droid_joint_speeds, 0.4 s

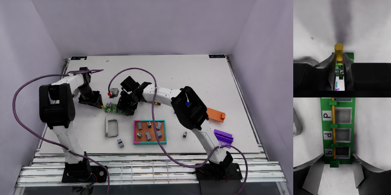R joints 48 133 104 -29 -17 -26, 334 124 22, 10 56 -82, 98 -19 0, 54. L joints 3 114 80 -56 2 -76, 358 282 32, 0 -3 -100, 98 -19 0, 16. Camera -172 7 881, 56 1 -83, -2 -100 -2

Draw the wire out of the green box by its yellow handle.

[0.02, 0.00, -0.01, 0.01, 0.01, 0.02, 0.85, 0.28, 0.13, 0.19, -0.07, 0.00, 0.27, 0.89]
